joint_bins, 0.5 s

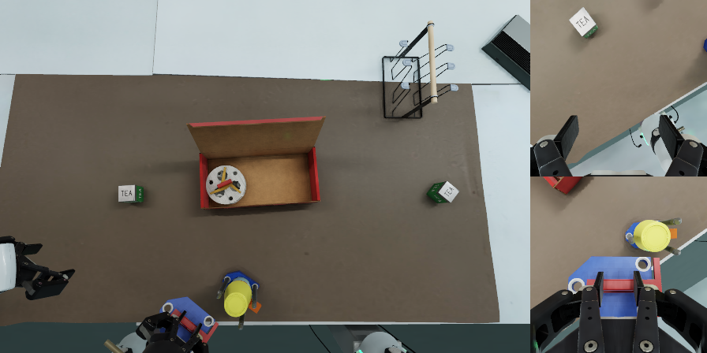R joints 56 8 13 -86 -9 94 109, 249 143 326, 12 -5 -99, -61 -79 -3, 36. L joints 21 -36 -15 -131 -12 94 47, 362 427 303, -3 -6 -100, -55 -83 7, 88. Camera 458 11 882, 15 -2 -99, 1 -100 2

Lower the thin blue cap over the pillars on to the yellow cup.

136 108 133 83 95 130 138 0 128 128 128 128 128 128 128 255
